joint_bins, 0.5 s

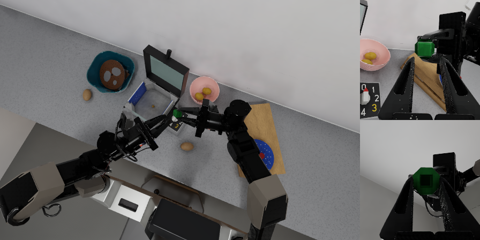R joints 37 127 -109 -9 61 116, 357 101 326, -17 99 -3, -66 -13 -74, 30. L joints -35 75 -31 -50 -1 -32, 316 139 335, 84 -54 -1, -45 -72 53, 31. Camera 204 38 907, 22 9 -97, 38 -92 0

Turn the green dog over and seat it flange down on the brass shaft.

128 128 128 128 127 128 50 129 138 123 123 127 128 81
